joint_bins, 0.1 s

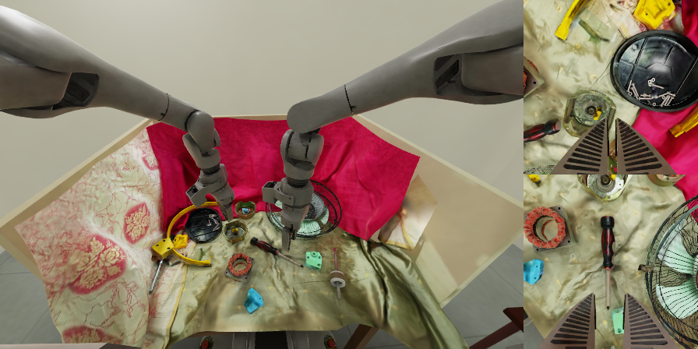R joints 42 -20 -126 -98 123 -60 -12, 285 -67 93, 0 0 -100, 86 -51 0, 44. L joints -42 27 138 -85 76 -47 10, 415 152 73, 12 -11 -99, 77 64 2, 10. Base. Camera -118 25 614, 84 0 -54, -1 -100 0

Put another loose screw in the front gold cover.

128 128 128 128 128 128 128 95 126 139 131 122 112 135 111 22 128 128 128
